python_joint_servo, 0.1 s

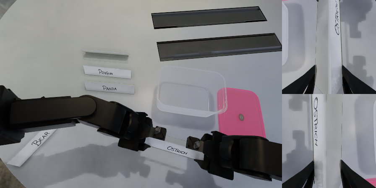R joints -93 64 106 -133 -82 4 61, 276 -181 88, 7 30 -95, 96 -29 -2, 43. L joints 89 -28 -105 106 79 -26 -38, 321 -31 83, -18 -57 -80, -96 28 2, 43. Camera 271 2 562, 39 -2 -92, -1 -100 2
right.servo_j([-1.619, 1.110, 1.852, -2.316, -1.429, 0.070, 1.069])
right.gripper.move(0.043)
left.servo_j([1.556, -0.482, -1.825, 1.855, 1.383, -0.459, -0.663])
left.gripper.move(0.043)

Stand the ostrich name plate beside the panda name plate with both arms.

right.servo_j([-1.633, 0.933, 1.816, -2.268, -1.482, -0.018, 1.080])
right.gripper.move(0.000)
left.servo_j([1.595, -0.605, -1.820, 1.839, 1.379, -0.571, -0.658])
left.gripper.move(0.000)
